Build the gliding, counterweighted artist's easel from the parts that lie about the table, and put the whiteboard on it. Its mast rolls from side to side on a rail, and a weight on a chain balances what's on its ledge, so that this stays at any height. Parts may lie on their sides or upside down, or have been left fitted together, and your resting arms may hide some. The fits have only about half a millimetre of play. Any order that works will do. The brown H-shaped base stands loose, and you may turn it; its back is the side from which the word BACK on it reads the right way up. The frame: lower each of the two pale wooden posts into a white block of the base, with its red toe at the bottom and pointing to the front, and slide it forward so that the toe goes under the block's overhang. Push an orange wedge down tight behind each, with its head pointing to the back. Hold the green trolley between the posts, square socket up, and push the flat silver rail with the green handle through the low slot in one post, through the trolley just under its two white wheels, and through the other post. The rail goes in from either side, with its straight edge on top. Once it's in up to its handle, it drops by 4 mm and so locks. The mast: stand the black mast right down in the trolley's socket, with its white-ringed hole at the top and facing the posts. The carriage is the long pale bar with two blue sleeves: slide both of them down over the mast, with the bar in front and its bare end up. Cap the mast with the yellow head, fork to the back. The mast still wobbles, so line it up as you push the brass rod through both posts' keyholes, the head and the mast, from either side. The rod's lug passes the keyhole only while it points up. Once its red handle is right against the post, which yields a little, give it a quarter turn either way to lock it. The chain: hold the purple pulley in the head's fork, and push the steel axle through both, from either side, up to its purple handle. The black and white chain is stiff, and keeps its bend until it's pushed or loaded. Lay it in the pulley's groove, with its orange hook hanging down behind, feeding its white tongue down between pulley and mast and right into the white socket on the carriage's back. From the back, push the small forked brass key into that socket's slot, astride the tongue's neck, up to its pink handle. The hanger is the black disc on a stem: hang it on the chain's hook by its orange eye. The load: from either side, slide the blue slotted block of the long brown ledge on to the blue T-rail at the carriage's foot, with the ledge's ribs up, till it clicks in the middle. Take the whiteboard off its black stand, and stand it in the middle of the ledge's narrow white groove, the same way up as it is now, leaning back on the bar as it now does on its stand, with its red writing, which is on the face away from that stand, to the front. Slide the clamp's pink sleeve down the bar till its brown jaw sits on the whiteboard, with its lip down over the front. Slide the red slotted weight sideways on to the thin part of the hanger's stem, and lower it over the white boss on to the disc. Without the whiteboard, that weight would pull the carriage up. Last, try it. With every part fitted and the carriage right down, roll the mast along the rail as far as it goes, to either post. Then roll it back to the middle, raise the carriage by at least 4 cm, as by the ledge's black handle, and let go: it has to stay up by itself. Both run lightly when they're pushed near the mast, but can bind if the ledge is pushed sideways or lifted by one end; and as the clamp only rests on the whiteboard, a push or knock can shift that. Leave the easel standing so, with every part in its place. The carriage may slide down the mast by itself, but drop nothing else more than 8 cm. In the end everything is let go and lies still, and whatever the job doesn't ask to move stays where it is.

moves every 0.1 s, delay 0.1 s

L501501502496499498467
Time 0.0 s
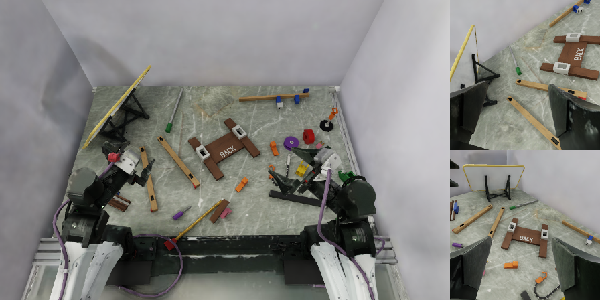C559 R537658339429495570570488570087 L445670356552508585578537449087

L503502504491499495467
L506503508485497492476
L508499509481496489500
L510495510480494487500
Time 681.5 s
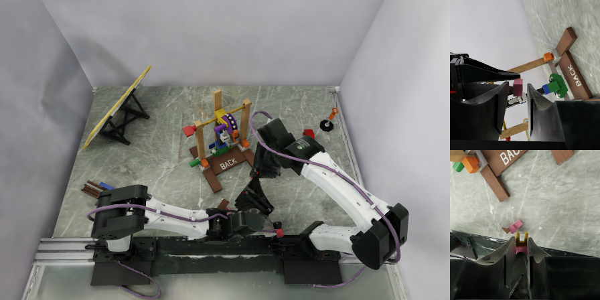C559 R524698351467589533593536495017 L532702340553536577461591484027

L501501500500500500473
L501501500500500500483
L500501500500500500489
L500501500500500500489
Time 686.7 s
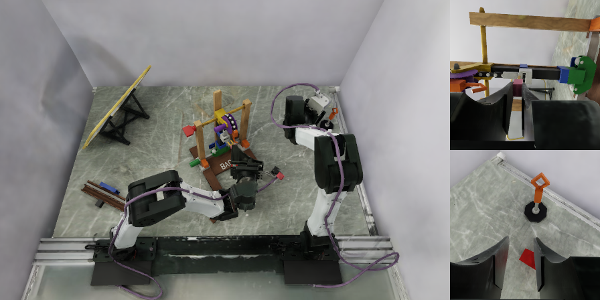C559 R595714420572535560563503423035 L516695372507505600501600495012

R531509502503510494500 L499509497499502504490
R524506502503508495500 L499508497499502504490
R520502503502506496500 L499508498499502504490
R517502503501505497500 L499507499499502503490
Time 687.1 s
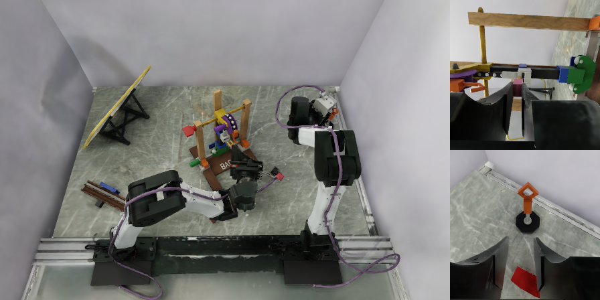C559 R601716422576532557559503419035 L516695372508505600501600495012

R516504503500504497500 L499507499499502503490
R516507501499504497500 L499506498500502503490
R515509501498503498500 L499506498500501503490
R514509501498503498500 L499506498500501503490
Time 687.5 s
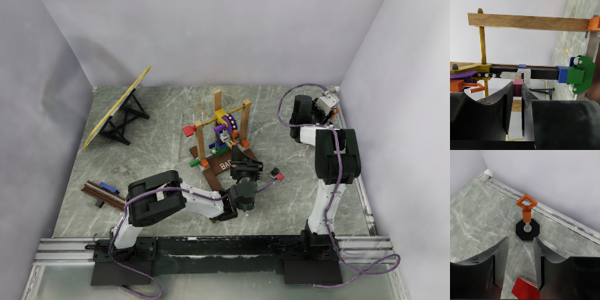C559 R605716424578530556557503418035 L516695372508505600501600495012

R512508501498502499500 L499506499499501503490
R508507501 L499507499499501503490
R506508500 L499507499499501503490
R504508499 L499507499499501503490
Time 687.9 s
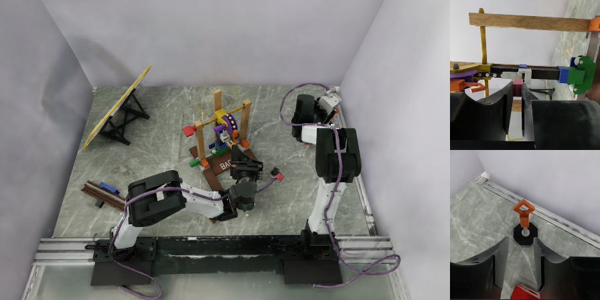C559 R606715424578529555557503418035 L516695372508505600501600495012

R504510498 L499507498499501503490
R505510498 L499507498499501503490
R504510498 L499507499499501503490
R504510498 L499506499499501503490
R505510498 L499506499499501503490
R504510498 L499506499499501503490
R504510498 L499506499499501503490
R504510498 L499506499499501503490
R505510498 L499505499
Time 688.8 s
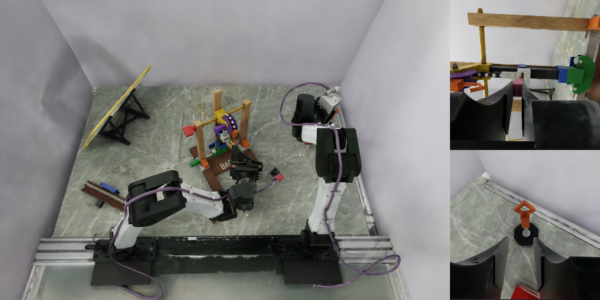C559 R606715425578529555557503418035 L516696372509505599499600495012

R504510498 L500503499
R504508498
R504506498
R504504498
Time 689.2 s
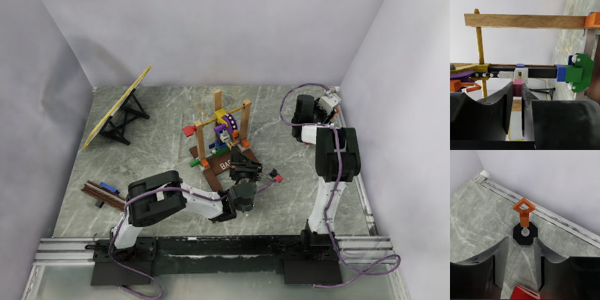C559 R607717424578530555557502418035 L516697372509506599498600494012

R503504498
R503505498
R503505498
R503504498
R503504498
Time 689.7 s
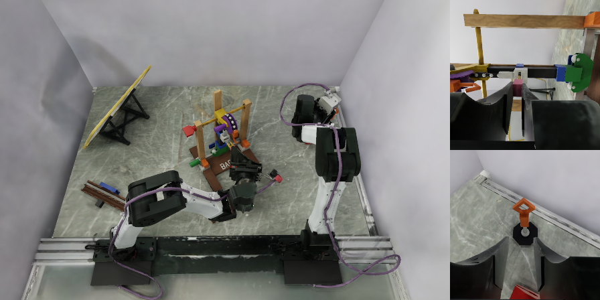C559 R607717424578530555557502418035 L516697372509506599498600494012

R503505498
R503504498
R503504498
R503504498
R503505498
R503504498
R503504498
R503504498
R503505498
R503504498
R502504499
R502504499
R501504499
R501503499
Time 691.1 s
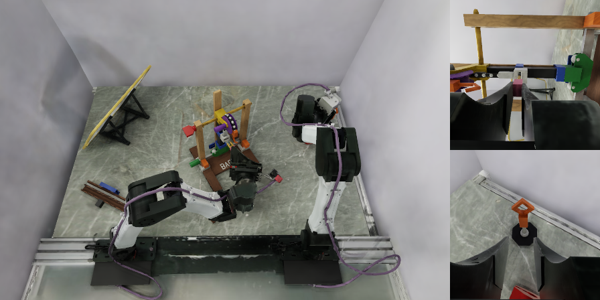C559 R607717424578530554556502417035 L516697372509506599498600494012

R501503499
R501502499
R501503499
R501502499
R501502499
R501502499
R501503499
R501502499
R501502499
R501502499
R501502499
R501502499
R501502499
R501501499
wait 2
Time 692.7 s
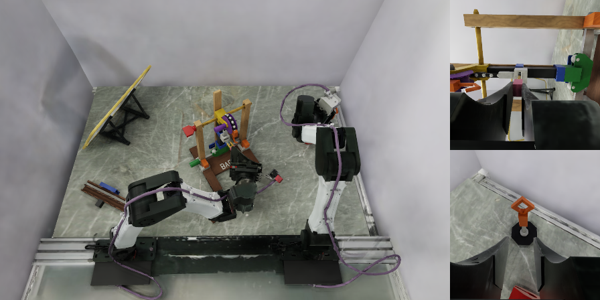C559 R607718424578530554556501417035 L516697372509506599497600494012

hold
L499499502
L498499503
L497499505
L497499506
L496499507
L496498507
L495498509
L495497510
L495497510
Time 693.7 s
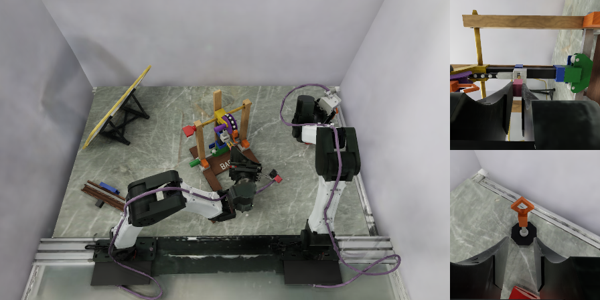C559 R607718424578530554556501417035 L516698373509506599497600494012

L495498509
L495498509
L495498509
L495497509
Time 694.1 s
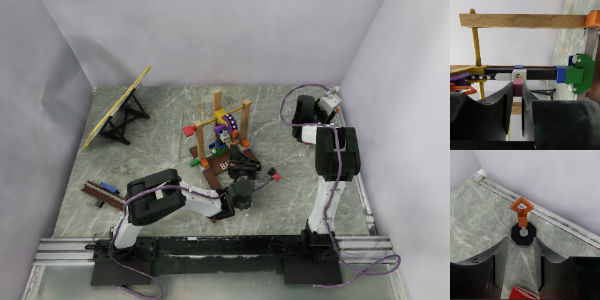C559 R607718424579530554556501417035 L515698374509506599497600494012

L495497509
L495497509
L495497509
L495497509
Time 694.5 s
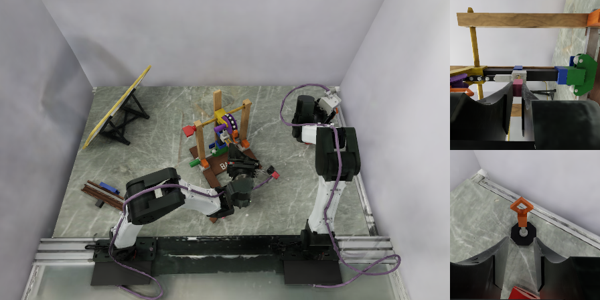C559 R607718424579530554556501417035 L514698375510507599497600494012

L494497510
L493497511
L492497512
L491497513
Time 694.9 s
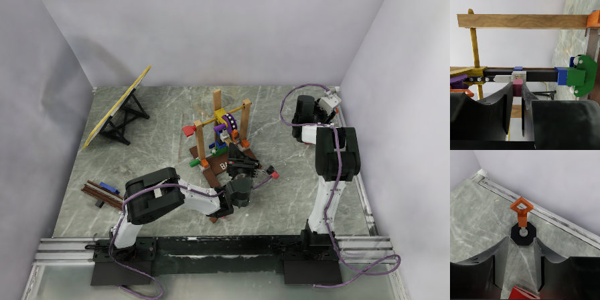C559 R607718424579530554556501417035 L514698376511507599496600494012

L500500500500500500490
hold
hold
L498500503
L498500503
L499500502
L500500500
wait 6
L500499499
L500498498501498499490
L499497498
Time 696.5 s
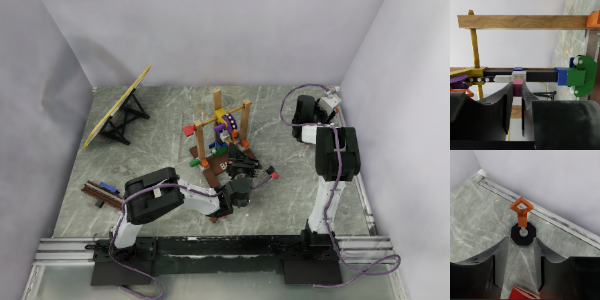C559 R607718424579530554556501417035 L514698375511507599496600494012

L499496499
L500496500
L501496500
L501497500
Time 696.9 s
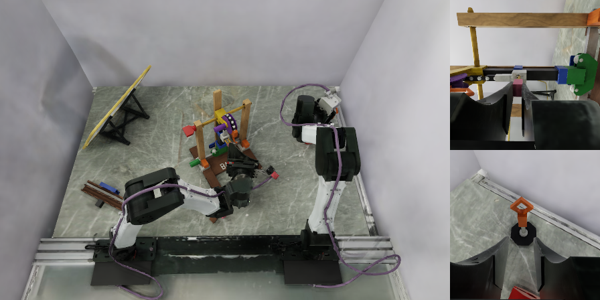C559 R607718424579530554556501417035 L514698375510507599496600494012

L501496500
L501496500
L501497500
L501497500
L501496500
L501497500
L501496500
L501496500
L501496500
L501496500
L501496500
L501496500
L501497500
L502497500
L502498500
L502499500
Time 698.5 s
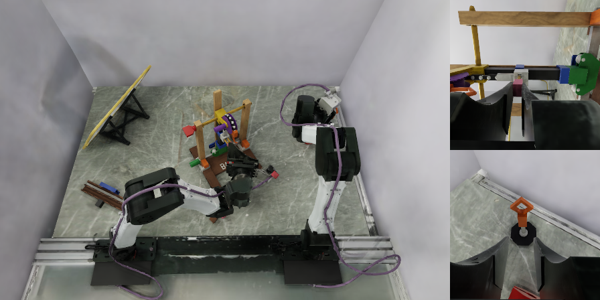C559 R607718424579530554556501417035 L514697375509506599497600494012

hold
hold
hold
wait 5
L501502500
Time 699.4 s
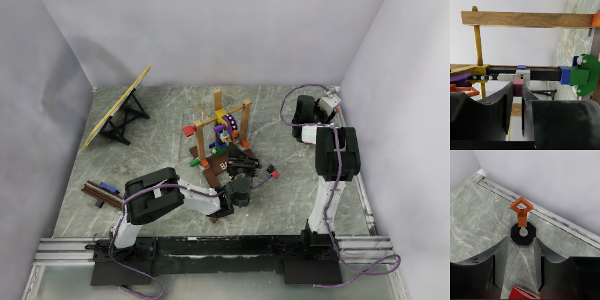C559 R607718424579530554556501417035 L514696375509505599498600495012

L501502500
L501502500
L501502500
L500503500
L500503500
L500503500
L500503500
L500503500
L500502500
L500502500
L500502500
L500502500
L500502500
L500502500
L500502500
L500502500
L500502500
L500502500
L499502501
L499501502
L498501504
L497501505
L497501505
L498501504
L498501503
L498501503
L498501503
L498501503
L498501503
L498501503
L498501502
L498501502
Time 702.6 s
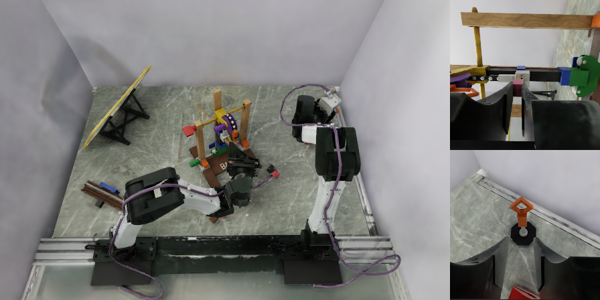C559 R607718424579530554556501417035 L514696376510505599498600495012

L498501501
L497501501
L497501501
L497501501
L497501501
L497501501
L497501501
L497501501
L497501501
L497500501
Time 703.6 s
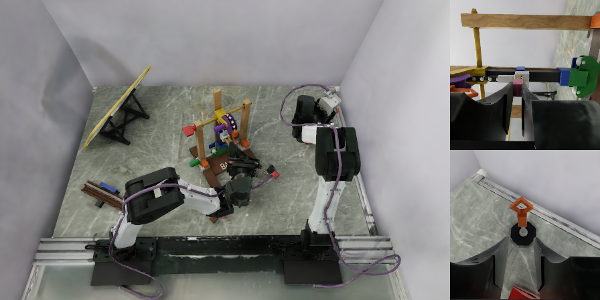C559 R607718424579530554556501417035 L514697376510506599497600495012

hold
L500498499
L502498497
L503498496
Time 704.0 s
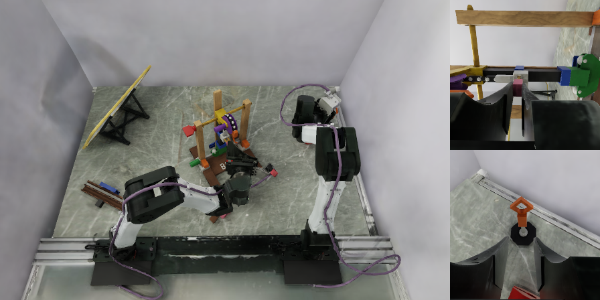C559 R607718424579530554556501417035 L513697377509506599497600494012

L502498496
L501498499
L500498501
L499498502
L499498502
L498498503
L498498504
L498498505
L498498505
L497498505
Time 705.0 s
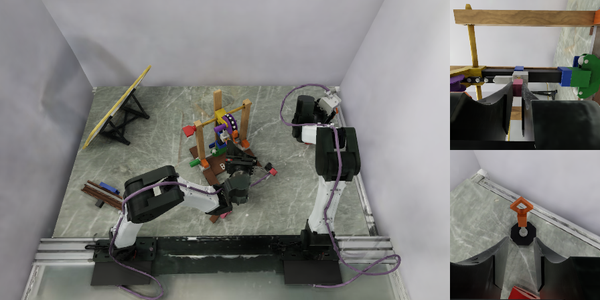C559 R607718424579530554556501417035 L512697378509506599497600494012

L497498505
L500500500500500500490
L500500500
hold
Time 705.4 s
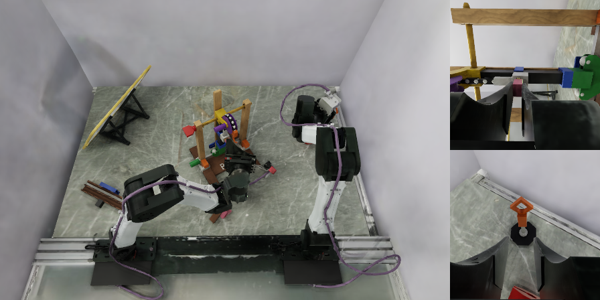C559 R607718424579530554556501417035 L512697379509506599497600494012

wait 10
L499500501
L498500502
L497500503
L496499503500499500490
L495499504
L494499505
L493499505
L493499505500498499490
L494499504
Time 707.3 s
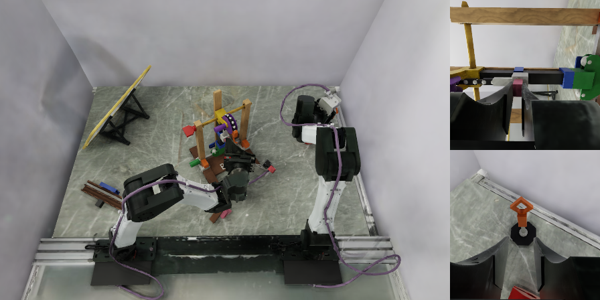C559 R607718424579530554556501417035 L511697380509506599497600494012

L495499503
L495499503
L495499503
L496499503
L496499503
L496499503
L496499503
L496499503
L496499503
L496499503
L496499502
L496499502
L496499502
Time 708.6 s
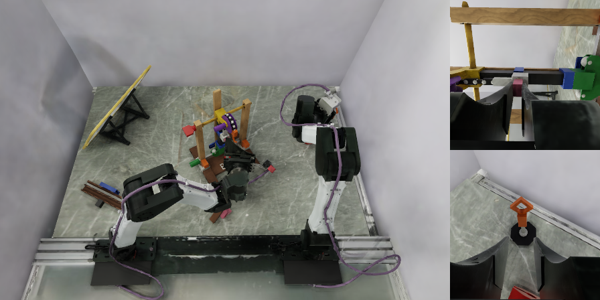C559 R607718424579530554556501417035 L511697380509506599497600494012

L496499502
L496499502
L497500502
L499499500500500500490
L502498499500501499490
L504498497
L507497496500502499490
L507497496
L506497496
L506497496
L506497496
L506497496
L506497496
L506497496
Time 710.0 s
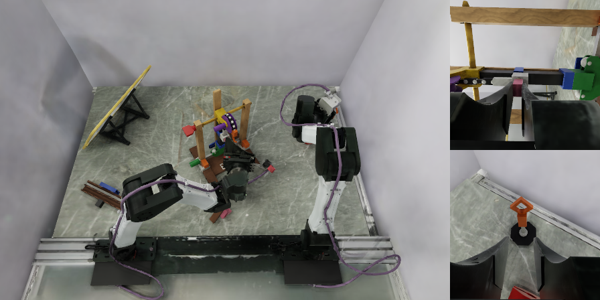C559 R607718424579530554556501417035 L511697380510506599498600494012

L506497496
L506497497
L505497497
L504497498
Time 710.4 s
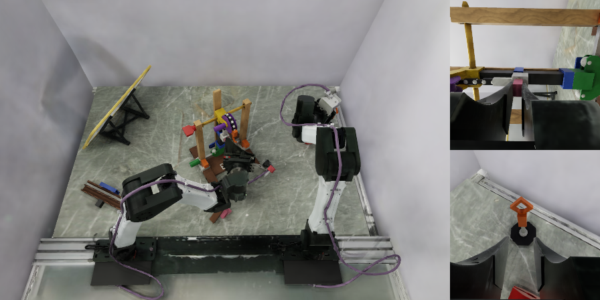C559 R607718424579530554556501417035 L511697380510506599497600494012

L504497498
L504497498
L504497498
L504497499
L504497499
L503497499
L503497499
L503497499
L503497499
L503497499
L503497499
L503497499
L502498499
L502498499
L502498499
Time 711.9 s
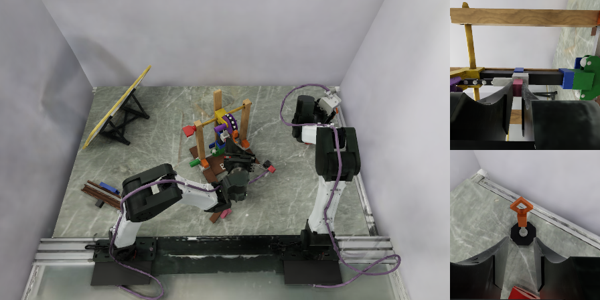C559 R607718424579530554556501417035 L512697380510506599498600494012

L501498499
L502498500501501499515
L502498500501501499515
L501498499501500499513
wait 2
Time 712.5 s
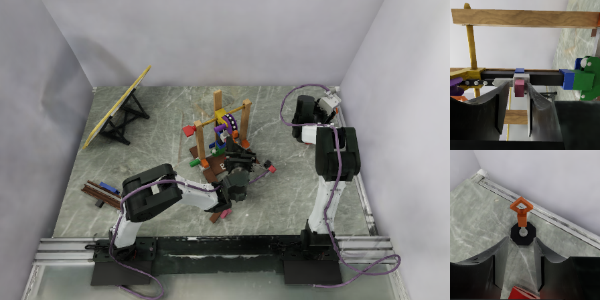C559 R607718424579530554556501417035 L512697380510506599498600494025

hold
hold
hold
hold
hold
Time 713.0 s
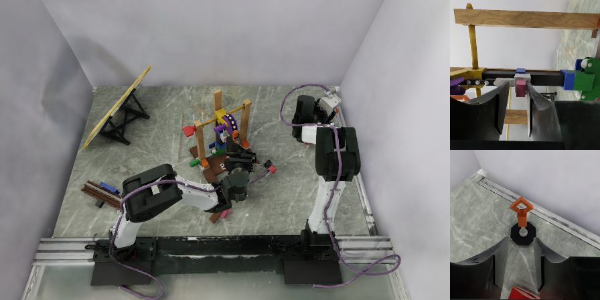C559 R607718424579530554556501417035 L512696380510505599499600495025

hold
L500502501
L500503501
L500503501
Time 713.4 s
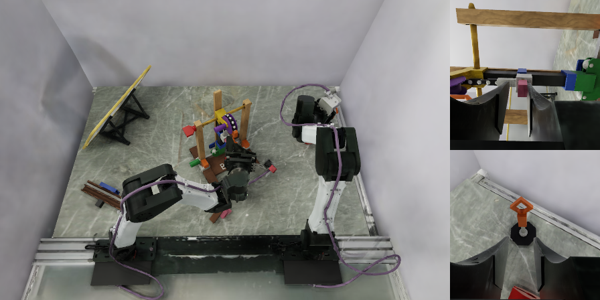C559 R607718424579530554556501417035 L512696380510505599499600495025

L500503501
L500503501
L500503501
L500503501
L500503501
L500503501
L500502501
L500502501
L500502501
L500502501
L500503501
L500503500
L500503500
L500503500
L500503500
L500503500
L500503500
L500503500
L500502500
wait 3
R500500500500500500495 L502502487
R500500500500500500495 L504503474
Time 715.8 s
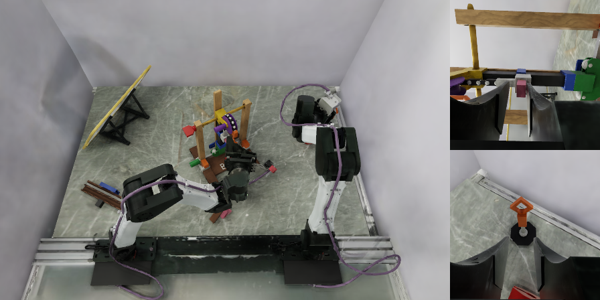C559 R607718424579530554556501417035 L512696380510505599499600495025

L499503461498499497500
L492504453496498494500
L486503465496497494500
L469498481493492488510
